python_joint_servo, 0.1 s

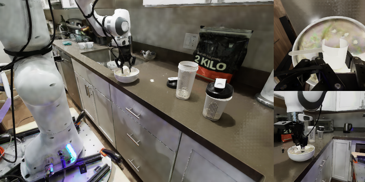R joints -5 2 29 -131 -6 132 138, 471 197 67, -1 -6 -100, 95 -32 1, 45. Camera -23 -491 408, 56 66 -50, 76 -65 0
arm.servo_j([-0.088, 0.040, 0.508, -2.292, -0.098, 2.298, 2.408])
arm.gripper.move(0.045)

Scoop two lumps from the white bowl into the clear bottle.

arm.servo_j([-0.072, 0.111, 0.518, -2.218, -0.121, 2.258, 2.452])
arm.gripper.move(0.005)
